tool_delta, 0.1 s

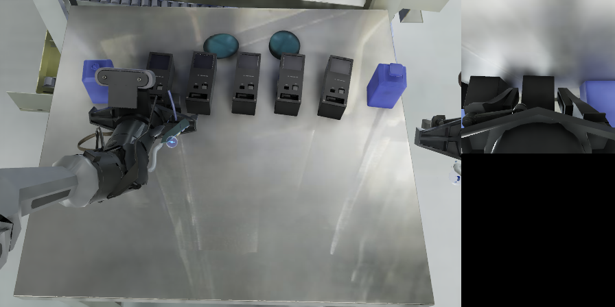R 323 585 305, 2 78 62, -100 1 3, 58. L -113 685 404, 10 57 82, -100 3 9, 51. Camera 712, 2 91 41, 100 -2 0

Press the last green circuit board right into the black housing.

R500500500500500500501 L495500501500496503501
